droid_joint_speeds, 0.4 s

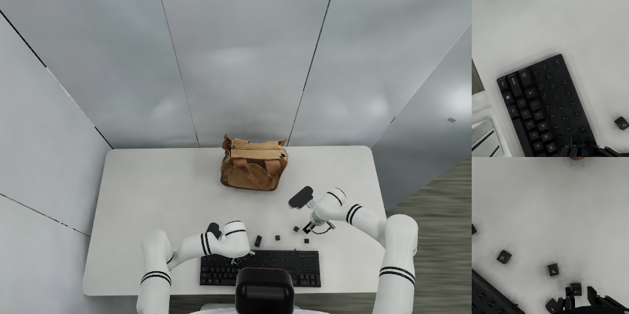R joints 61 84 -157 -64 -94 -60 -179, 355 -213 32, 0 0 -100, 68 -74 0, 25. L joints -54 -111 132 90 130 95 36, 243 65 63, 0 0 -100, 93 -37 0, 14. Camera 67 53 1246, 43 2 -90, 2 -100 -1

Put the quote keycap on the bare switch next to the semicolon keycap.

[0.00, 0.00, 0.00, 0.00, 0.00, 0.00, 0.00, 0.58, -0.31, -0.56, 0.11, -0.36, 0.17, -0.04, -1.22, 1.00]
